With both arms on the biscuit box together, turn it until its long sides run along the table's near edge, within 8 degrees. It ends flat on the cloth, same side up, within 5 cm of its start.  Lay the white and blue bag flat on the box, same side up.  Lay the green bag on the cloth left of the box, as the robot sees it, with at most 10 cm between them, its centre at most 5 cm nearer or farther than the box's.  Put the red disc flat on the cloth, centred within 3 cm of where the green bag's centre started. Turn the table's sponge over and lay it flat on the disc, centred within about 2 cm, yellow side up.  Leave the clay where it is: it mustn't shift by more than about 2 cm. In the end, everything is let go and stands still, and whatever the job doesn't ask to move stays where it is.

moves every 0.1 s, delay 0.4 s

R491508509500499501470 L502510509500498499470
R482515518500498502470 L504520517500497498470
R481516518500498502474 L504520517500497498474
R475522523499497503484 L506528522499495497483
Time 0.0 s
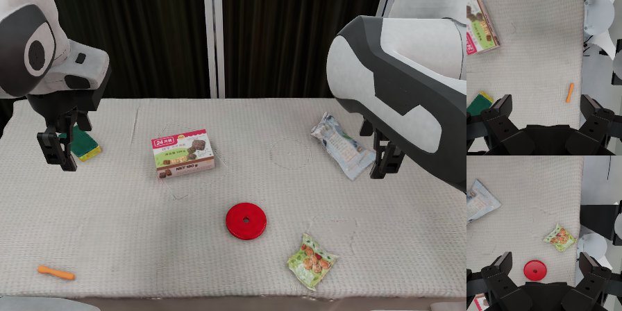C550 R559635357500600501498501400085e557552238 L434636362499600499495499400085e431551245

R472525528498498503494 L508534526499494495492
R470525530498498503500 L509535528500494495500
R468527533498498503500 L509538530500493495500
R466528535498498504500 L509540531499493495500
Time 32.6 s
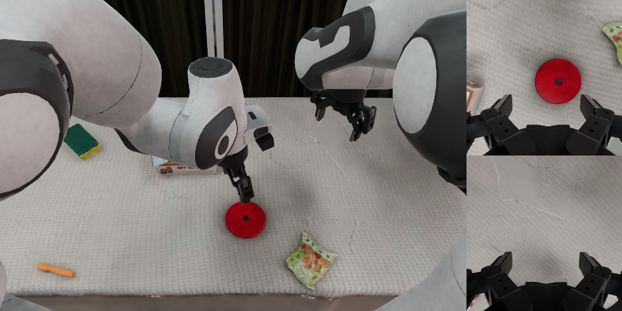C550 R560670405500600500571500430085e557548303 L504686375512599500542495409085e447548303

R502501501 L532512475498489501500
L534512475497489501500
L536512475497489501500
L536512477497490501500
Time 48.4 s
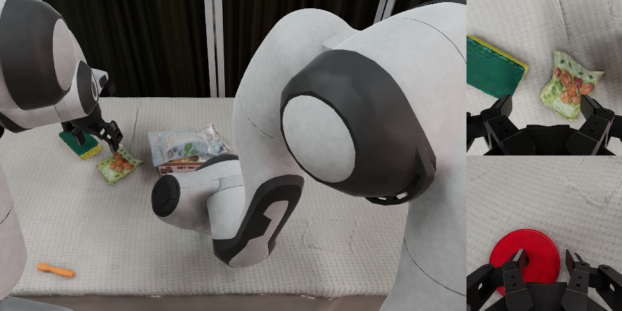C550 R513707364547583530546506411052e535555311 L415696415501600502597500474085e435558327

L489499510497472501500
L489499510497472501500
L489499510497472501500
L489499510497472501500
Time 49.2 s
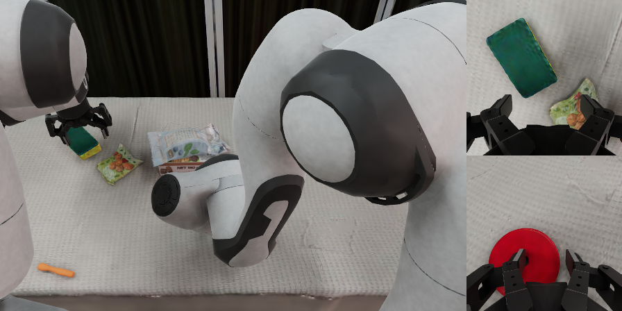C550 R512707364546584530546506412052e535555311 L407695420501600502596499528085e436561331

R501499499 L494498507497481501500
R502499499 L495498507497482501500
R502499499 L494498506497482501500
R502499499 L495498505497485501500
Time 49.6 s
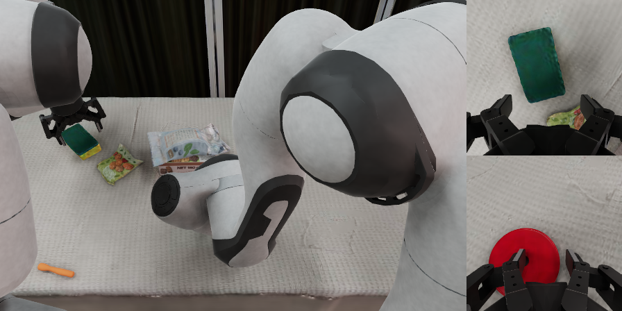C550 R512707364546584530546506412052e535555311 L403695422501600502586498551085e436563333

L497498503497490501500
L499498502497494500500
L501498501497496500500
L502497501498496501500
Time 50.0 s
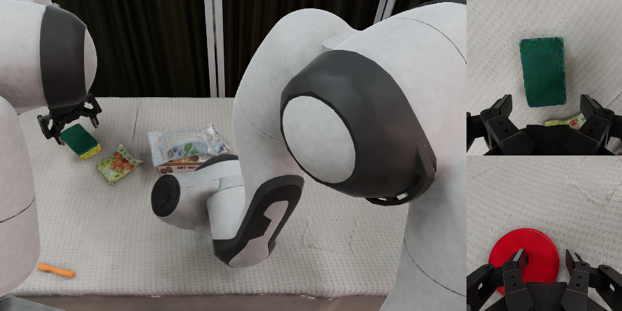C550 R512707364546584530546506412052e535555311 L401695424500600502576498565085e437564334

L501497500498497501500
L501497500498497501500
L501497500498498501500
hold
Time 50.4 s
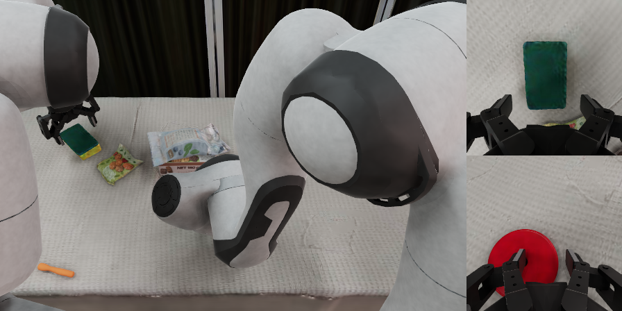C550 R512707364546584530546506412052e535555311 L400695425501600502573498568085e437565335

hold
hold
hold
hold
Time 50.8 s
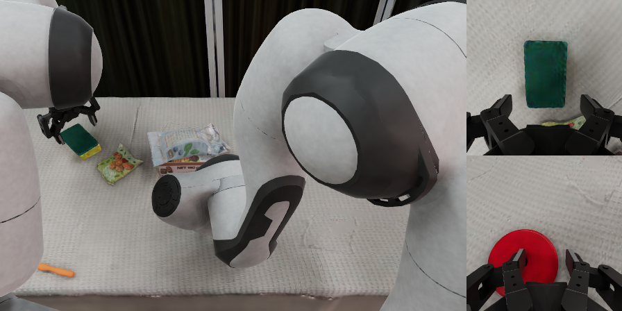C550 R512707364546584530546506412052e535555310 L401695425500600501572499570085e438565335

hold
hold
hold
hold
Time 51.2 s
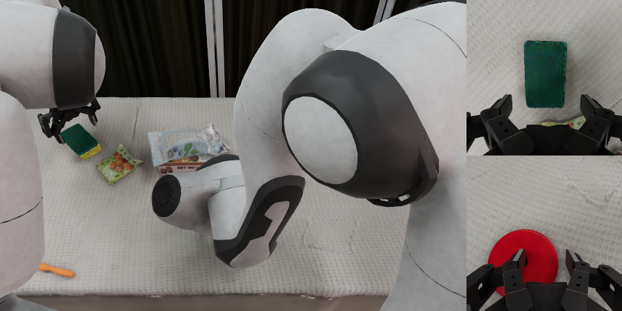C550 R512707364546584530546506412052e535555310 L401695425500600500571500570085e439565335

R500501501
R500502501500500500493
R500502501500500500493
R500502500500500500481
R500503499500500500485
R500504499500500500489
R501504498500500500490
R500504498500500500490
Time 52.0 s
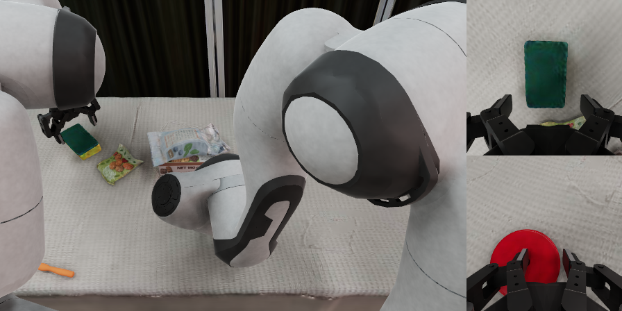C550 R512707364546584530546507412043e535555310 L401695425500600500571500570085e439565335

R500504498
R500504498
R500504498
R500504498
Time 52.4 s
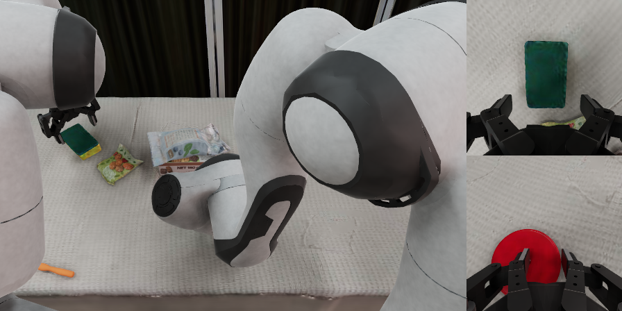C550 R512706364545584531547507412040e535555310 L400695425499600500571500570085e439565335

R500504499
R500504499
R500504499
R500504499
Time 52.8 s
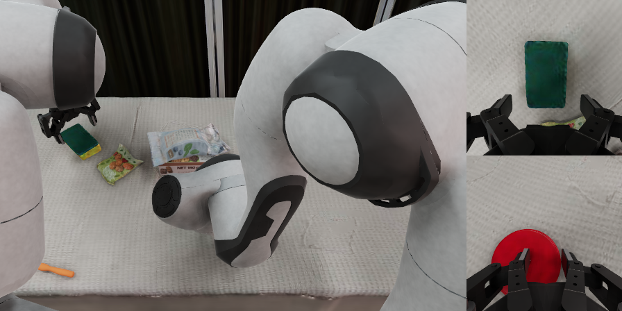C550 R512706364545583531547507412040e535555310 L400695425499600500571500570085e439565335

R500504499
R500504499
R500504499
R500504499
R500504499
R500504499
R500494499
R500484498
R504477495499503500490
R508470492499506500490
R516470484499512500490
R525472478500518499490
R532476472500522498490
R537479470500525498490
R538482468500526498490
R538484468501527498490
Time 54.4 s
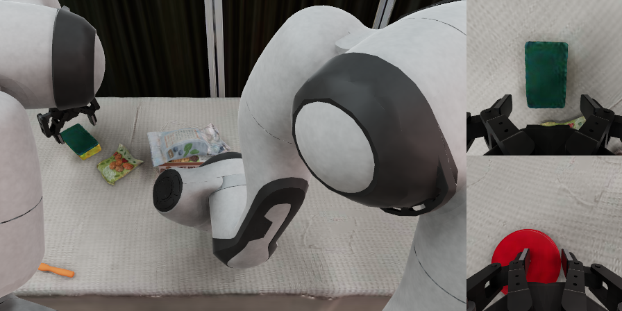C550 R514704362546585526539507408040e537553307 L400694425499600500571500570085e439565335

R538485467501528498490
R538486467501528498490
R537487467501527498490
R534487470501525498490
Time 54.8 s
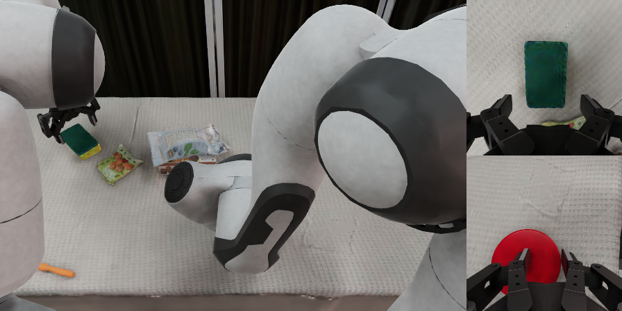C550 R523702353551585514517506402040e540550302 L400694425500600500571500570085e439565335

R527487475501520498490
R522490480501517498490
R518493483501514498490
R515495486500512499490
